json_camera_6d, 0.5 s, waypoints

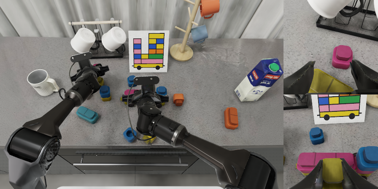R 10 -9 680, -3 -35 94, 100 2 4, 25. L -227 -109 804, -24 -33 91, 94 -32 14, 48. Camera 697, 1 -55 -84
{"right": {"position": [0.010, -0.009, 0.680], "rotation": [0.034, -0.936, -0.351, 0.999, 0.020, 0.044], "gripper": 0.025}, "left": {"position": [-0.227, -0.109, 0.804], "rotation": [-0.249, -0.889, -0.385, 0.937, -0.321, 0.136], "gripper": 0.048}}

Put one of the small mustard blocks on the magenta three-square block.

{"right": {"position": [0.028, -0.018, 0.677], "rotation": [0.033, -0.925, -0.378, 0.999, 0.040, -0.012], "gripper": 0.000}, "left": {"position": [-0.214, -0.136, 0.801], "rotation": [-0.092, -0.883, -0.460, 0.977, -0.168, 0.127], "gripper": 0.047}}
